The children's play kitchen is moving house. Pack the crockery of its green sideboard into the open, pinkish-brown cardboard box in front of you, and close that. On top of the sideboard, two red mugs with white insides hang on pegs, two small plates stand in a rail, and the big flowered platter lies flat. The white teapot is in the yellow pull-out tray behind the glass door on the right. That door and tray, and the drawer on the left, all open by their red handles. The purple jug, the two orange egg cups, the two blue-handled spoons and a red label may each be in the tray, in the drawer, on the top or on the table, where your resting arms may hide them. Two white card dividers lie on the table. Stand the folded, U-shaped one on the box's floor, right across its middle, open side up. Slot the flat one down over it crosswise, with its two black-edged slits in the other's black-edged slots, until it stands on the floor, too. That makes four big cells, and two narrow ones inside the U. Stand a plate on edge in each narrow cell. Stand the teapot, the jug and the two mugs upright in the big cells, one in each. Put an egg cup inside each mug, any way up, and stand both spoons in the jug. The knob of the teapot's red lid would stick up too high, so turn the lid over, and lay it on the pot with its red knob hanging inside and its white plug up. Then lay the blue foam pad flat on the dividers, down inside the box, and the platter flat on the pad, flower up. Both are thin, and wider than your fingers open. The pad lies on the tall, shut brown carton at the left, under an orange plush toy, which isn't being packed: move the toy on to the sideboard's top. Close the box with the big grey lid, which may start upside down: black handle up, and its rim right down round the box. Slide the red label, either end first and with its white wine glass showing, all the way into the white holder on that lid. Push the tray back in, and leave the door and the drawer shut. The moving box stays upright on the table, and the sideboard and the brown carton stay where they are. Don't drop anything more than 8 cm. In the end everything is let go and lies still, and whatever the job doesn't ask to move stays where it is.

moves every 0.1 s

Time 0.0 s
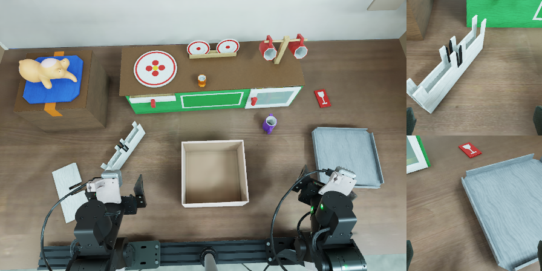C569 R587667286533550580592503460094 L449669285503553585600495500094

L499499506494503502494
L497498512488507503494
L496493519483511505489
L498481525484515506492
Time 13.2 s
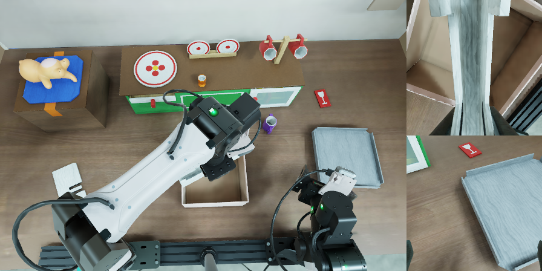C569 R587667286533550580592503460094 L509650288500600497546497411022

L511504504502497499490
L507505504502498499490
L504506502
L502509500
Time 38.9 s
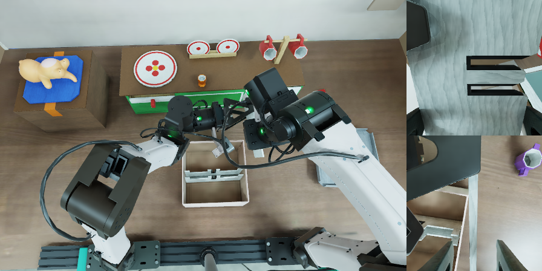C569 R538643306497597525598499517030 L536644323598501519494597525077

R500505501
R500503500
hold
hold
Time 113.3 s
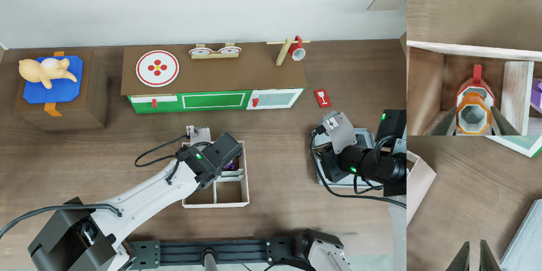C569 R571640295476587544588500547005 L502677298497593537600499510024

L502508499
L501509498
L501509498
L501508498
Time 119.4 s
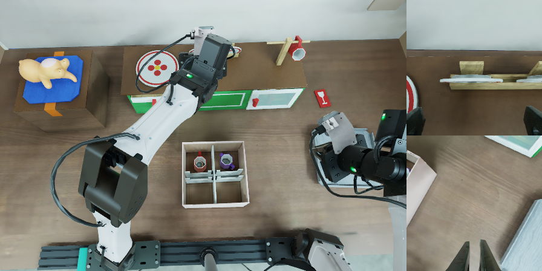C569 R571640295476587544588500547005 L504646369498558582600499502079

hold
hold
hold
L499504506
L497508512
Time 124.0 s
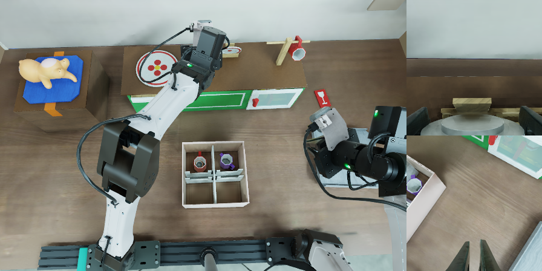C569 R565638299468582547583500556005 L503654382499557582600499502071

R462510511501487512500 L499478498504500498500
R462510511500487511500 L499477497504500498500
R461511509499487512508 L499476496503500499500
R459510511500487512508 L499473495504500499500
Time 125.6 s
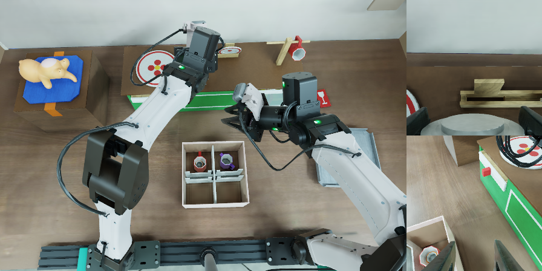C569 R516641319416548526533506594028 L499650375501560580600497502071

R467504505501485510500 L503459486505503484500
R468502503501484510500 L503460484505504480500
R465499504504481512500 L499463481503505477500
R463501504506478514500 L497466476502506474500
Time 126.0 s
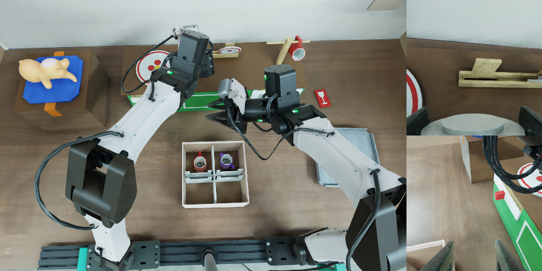C569 R507642322409538516519506598029 L498649370510562578599484500071

R465504500506477515500 L498465474503506472500
R469502498505483511500 L499467471503507471500
R471497497504489507500 L499471469502508471500
R480496497502494503500 L498475467501508471500
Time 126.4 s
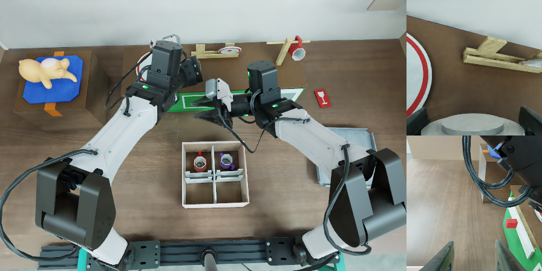C569 R496642323403526501500498600029 L493649360530560574590457499071

R489499499 L497478465501508472500
R495504501 L498479464501509472500
R496505501 L497479463501509472500
R496505501 L496480463500509472500
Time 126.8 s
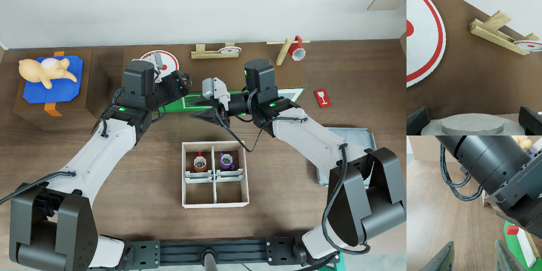C569 R495641323403525500499497600029 L488651350545555570578437499071

R497504501 L496482462500510472500
R498502500 L497482463501510472500
L498483463501510473500
L503480473502509480500
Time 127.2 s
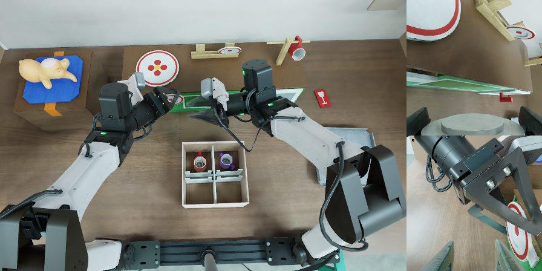C569 R494642323403525499499499600029 L482654338562543565556417501071

L503479476502509482500
L502478478503508484500
L500480478503507484500
L502479483504507488500
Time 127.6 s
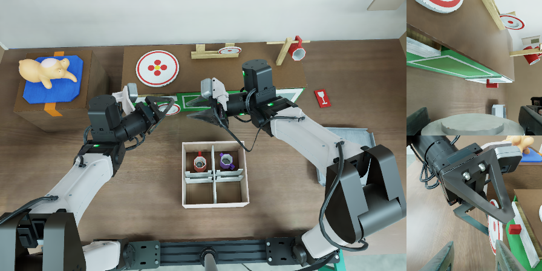C569 R494642323403525499499499600029 L480655331571535561542409503071

L503480486504506489500
L503479488506506491500
L502479488505505491500
L502480489505505492500
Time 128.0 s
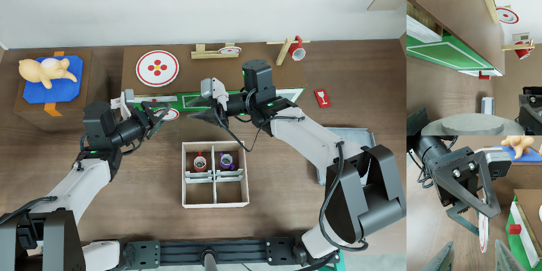C569 R494643323403525499499499600029 L480655328575529559534406504071

L502480490506504492500
L501480490506504493500
L501482490505504494500
L502481493505504496500
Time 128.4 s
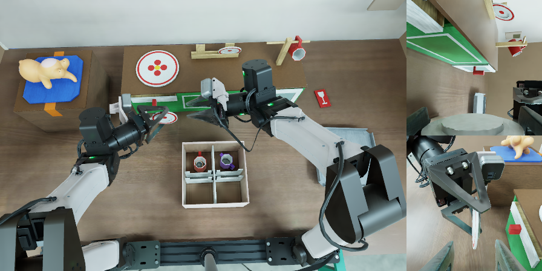C569 R494643323403525499499499600029 L479655325578525558527404505071

L504480496507503498500
L504480498508503499500
L504480499508502499500
L503480499508502500500
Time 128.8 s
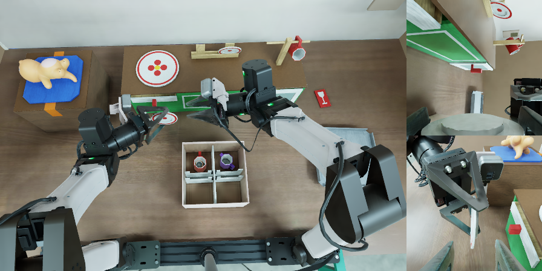C569 R494642323403525499499499600029 L479654325579523557525403504071

L503481499507502500500
L503484499506502500500
L502490500504502500500
L502494501
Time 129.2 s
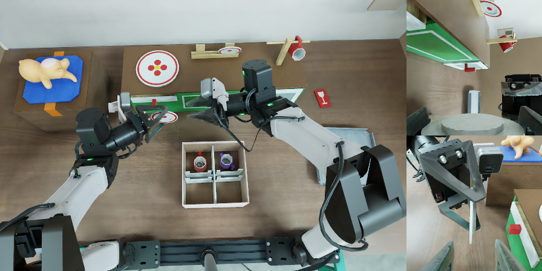C569 R494642323403525499499499600029 L479651324580521557525403500071

L501496502
L501496502
L501496502
L500496502
L500496502
L500496502
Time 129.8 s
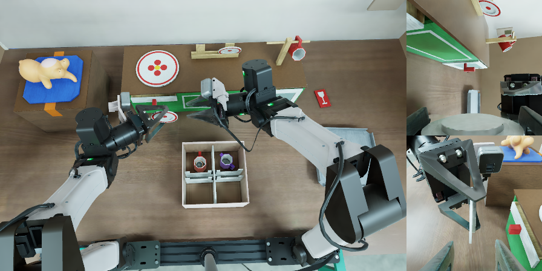C569 R494642323403525499499499600029 L479651324580520556525403499071

L500497502
hold
hold
hold
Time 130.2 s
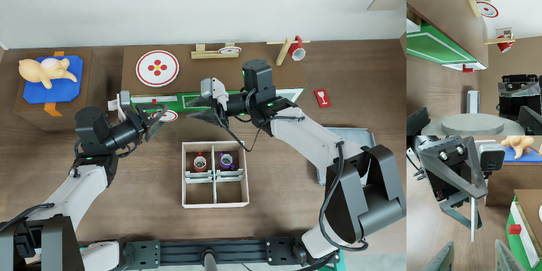C569 R494642323403525499499499600029 L479650325580520557525403499071

hold
R489503500
R481506500499500500500
R477509499497501499500
R484509501496502498500
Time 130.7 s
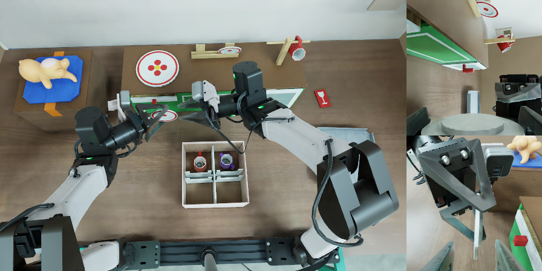C569 R489643322403524497496497600029 L479650325580520557525403498071

R488507504496503498500
R490505505498504498500
R490505504498503498500
R491506504498503498500
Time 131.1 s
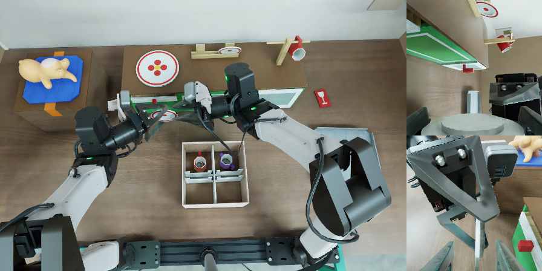C569 R484645321403525496496499600029 L479650325580520557525403498071

R492505504499503499500
R492505504499503499500
R492505503498503498500
R493505504498503498500
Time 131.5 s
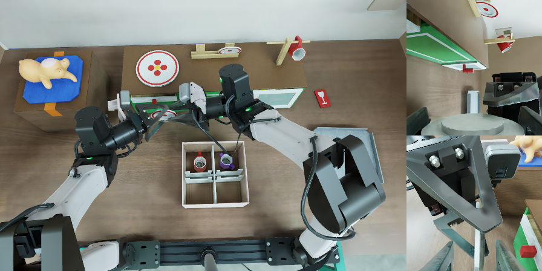C569 R481646321403525496496499600029 L479650325580520557525403498071

R496504504499503498500
R499503504499503499500
R500502504499503499500
R501503504499503499500
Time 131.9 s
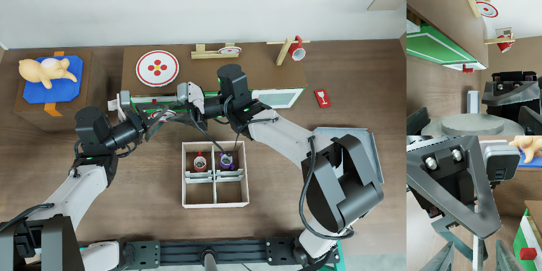C569 R480646322403525497496499600029 L479650325580520557525403498071

R501504503499502498495
R501504503499502498495
R501503503499502499490
R501502502500502499490
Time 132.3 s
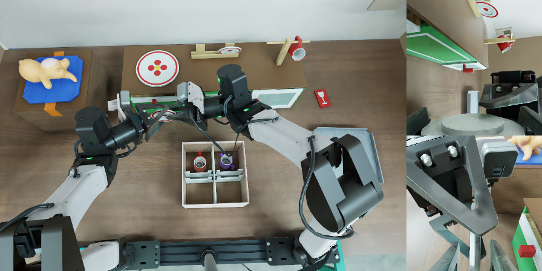C569 R480646322403526498498499600018 L479650325580520557525403498071

R501501501499501500490
R501501500500500500492
R500501500499500500494
R500500500500500500495
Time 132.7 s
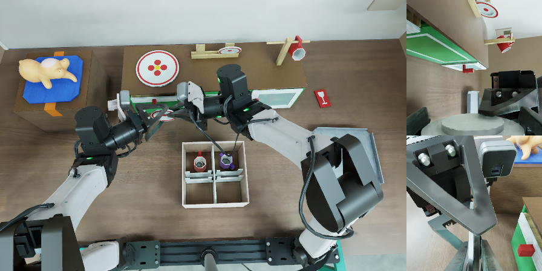C569 R480646323403526499498500600007 L479650325580520557525403498071

R501501500500500500495
R501501500500500500495
R501500500500500500495
R501501500500500500505
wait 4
L500501499500500500514
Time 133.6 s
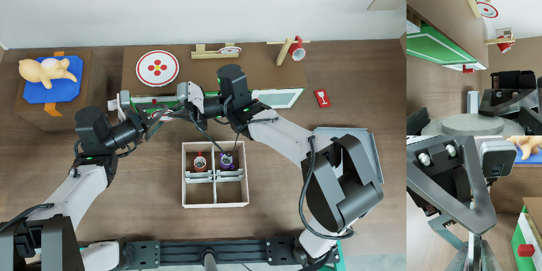C569 R480646323403526499498499600006 L479650325580520557525403498073

L500501499500500500514
L500501499500500500508
hold
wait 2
R504500492500500493500 L489498490
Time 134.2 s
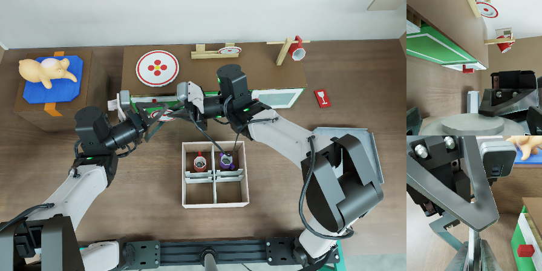C569 R480647322404527498498501600006 L479650325580520557525403499084

R507498486500500486500 L477494482
R507489489506500488500 L476492481502500501500
R506475489514500488500 L479489481506503508500
R507466484516499485500 L481496479505506515500
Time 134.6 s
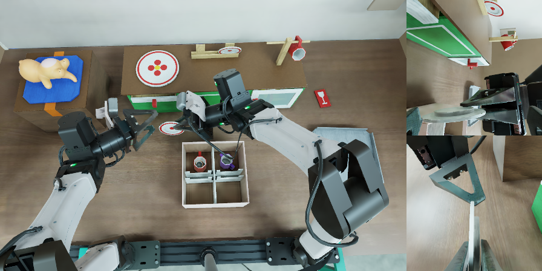C569 R485654315412547494500513599006 L472650318579526555527404508084

R510462479516498482500 L480491485510508521500
R511461480517497482500 L480482491518510527500
R513465481517497481500 L481484492520511529500
R514469480516498480500 L480489491519511530500
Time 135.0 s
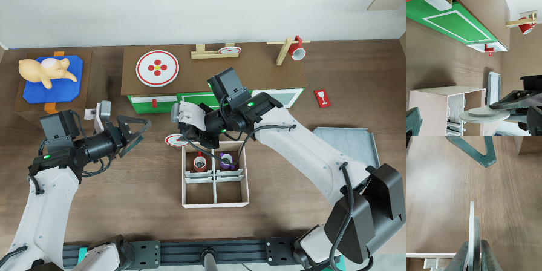C569 R489649305427568492499511599006 L467647311577540549545411502084

R514471480515498479500 L479493490517510531500
R515472480514499479500 L478495490515509531500
R515474482513499479500 L477496488513509531500
R516477483512499478500 L476497487511509531500
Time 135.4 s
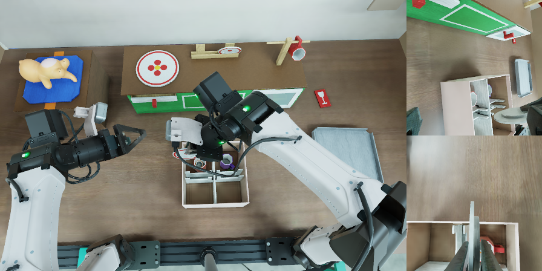C569 R494646295449586492498508600006 L462645305570555546566426489084

R515480486512500479500 L476498486510509531500
R514483488511500479500 L476498485509508531500
R513490491510501478500 L477498483508508530500
R511496494509502477500 L476498483506507530500
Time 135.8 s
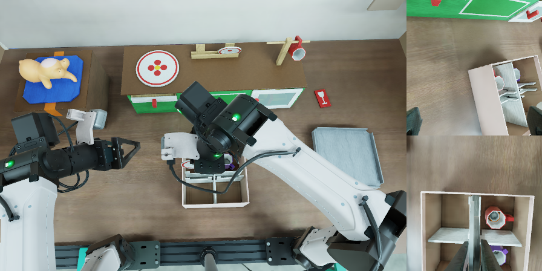C569 R498643288472596496495503600006 L457644299557569545582448477084

R509505499508502475500 L476498483505507529500
R508509501507502475500 L475499483504507529500
R503513506506502483500 L478499485503506526500
R501515507505502491500 L481499488502505521500
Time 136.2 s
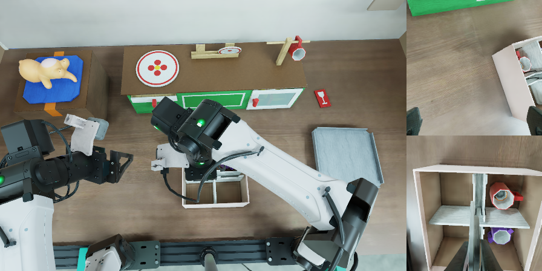C569 R500649286496600498496502600006 L452643293541580545590471468084

R501513507504501496500 L484500491501504517500
R502513503502500497500 L487500493501503514500
R503514500501500496500 L489500494501502511500
R502510499500500497500 L492499496500501508500
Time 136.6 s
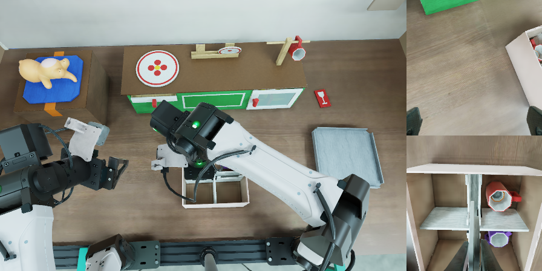C569 R500653287498600500497500600006 L449643291533583545592483464084

R502506499 L492500495500501508500
R501502499 L491499494499501510500
R501501499 L491499492500501511500
R502501499 L490498492500501512500
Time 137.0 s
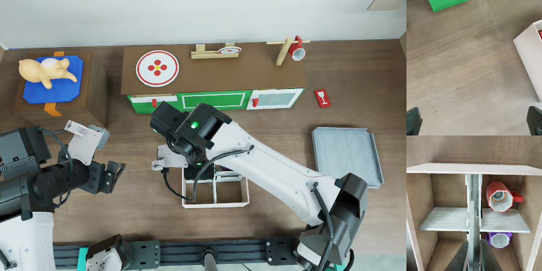C569 R500654288499600500497500600006 L447642289527585546592491463084

R501501499 L490499493500502511500
L492500495499501508500
L494500497499501506500
L496500498499500504500
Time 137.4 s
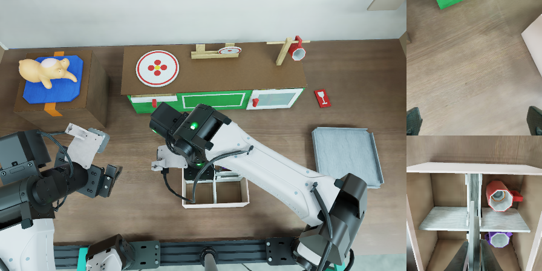C569 R500654287499600500497500600006 L445642288522586546592498461084

L497500499
L498500499
L498500499
hold
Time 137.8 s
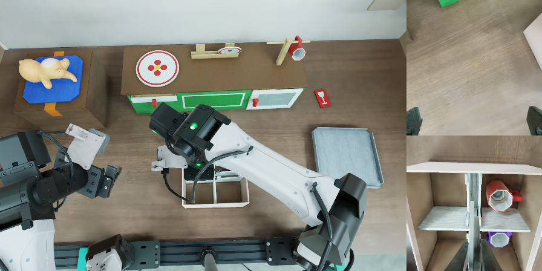C569 R500654287499600500497500600006 L445642288520587546592499461084

hold
hold
hold
hold
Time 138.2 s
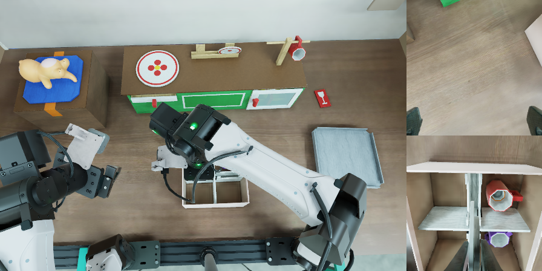C569 R500654287499600500497500600006 L444642288519587546592500461084

hold
R499508499502500500500
R497515499503500500500
R498522499503500500500
R500524500
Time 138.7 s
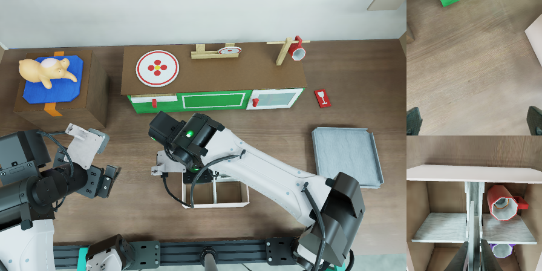C569 R499661287500600502496498600006 L444642288519587546592500461084

R502527500
R502527500
R501516501
R500514501
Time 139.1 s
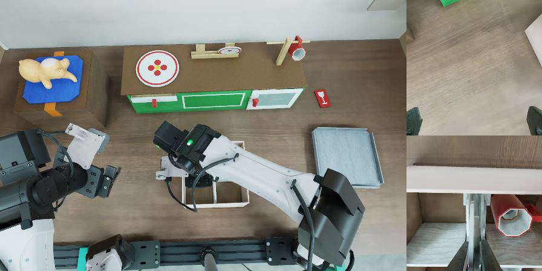C569 R499670286501600502497498600006 L444642288519587545592500461084

R498515502
R500518501
R501513500
R500510501
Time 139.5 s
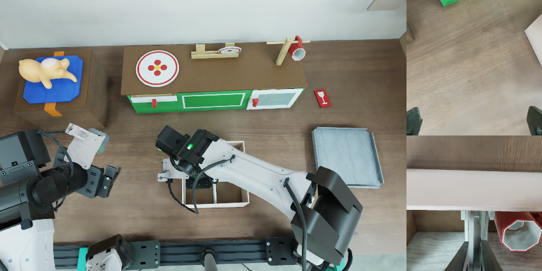C569 R500676286500600502497498600006 L444642288519587545592500461084

R498508502
R498509502
R499509501
R499508502
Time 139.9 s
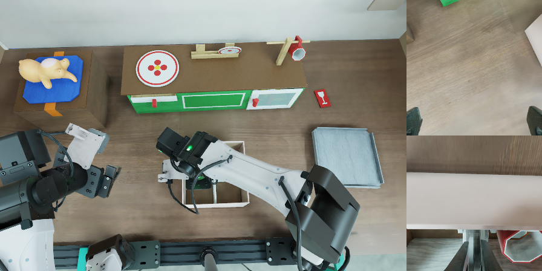C569 R499679287500600502497498600006 L444642288519587545592500461084

R499508502
R499508502
R499506502
R499502502
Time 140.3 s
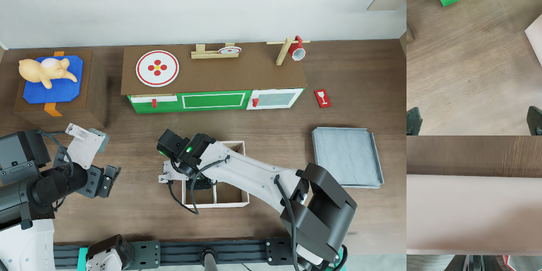C569 R499681287500600502497498600006 L444642288519587545592500461084

R499500502
R499499502
R499499502
R499499502
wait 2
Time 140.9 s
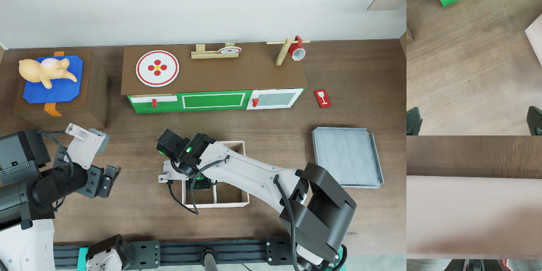C569 R499682287500600503497497600006 L444642288519587545592500461084

hold
R500499501500500500514
R500499501500500500514
R500499501500500500509
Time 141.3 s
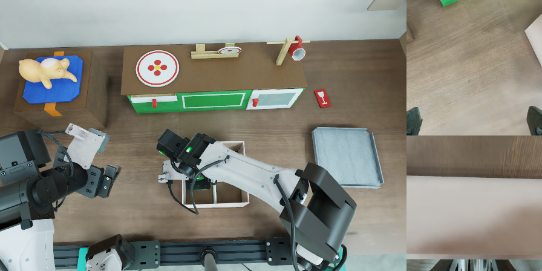C569 R499682287500600503497497600019 L444642288519587545592500461084

hold
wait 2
R499488501502500503500
R498477501504500506500
R497464502505500506500
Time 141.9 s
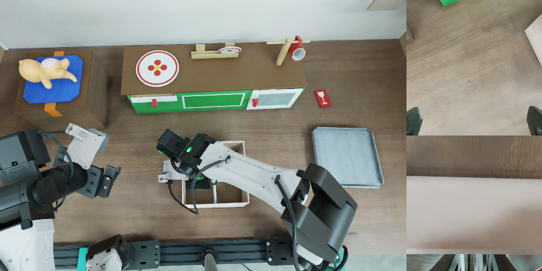C569 R499680287499600503497496600020 L444642288519587545592500461084

R497452502504500506500
R496452508507507509506
R494455514510513514506
R499460519511519515509
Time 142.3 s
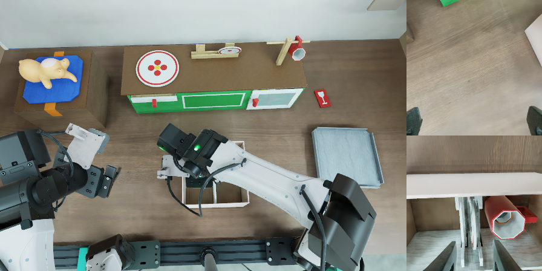C569 R499669288493599509503491600027 L444642288519587545592500461084

R503465522511522515507
R511471527510524513510
R515474530510525512507
R517474535510524512509
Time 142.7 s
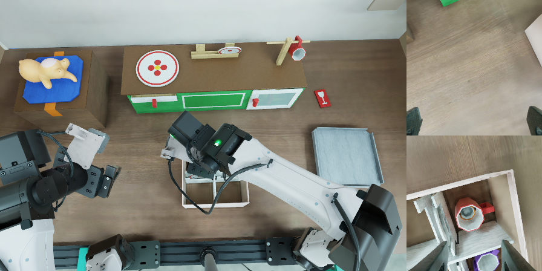C569 R500661298483596523527482595039 L444642288519587545592500461084

R518474537510523512506
R515479527507517509500
R515480527506516509507
R515479530507516510507
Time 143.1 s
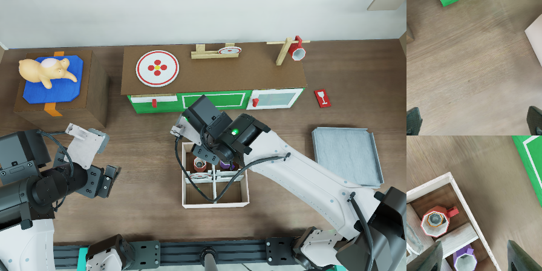C569 R504656308480592534546479586049 L444642288519587545592500461084

R515479530507515510500
R516477531508515510507
R516477534508516510507
R515478532508515509500
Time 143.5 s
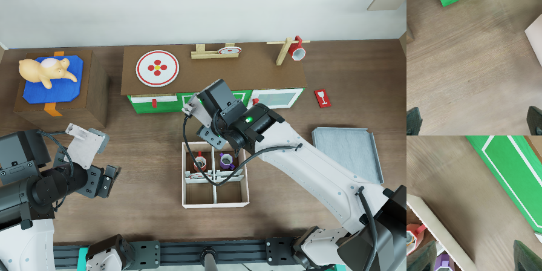C569 R509653319478588543561478576057 L444642288519587545592500461084

R515476534508516510506
R514475538509516511506
R513475537509515510500
R513475540509516510507
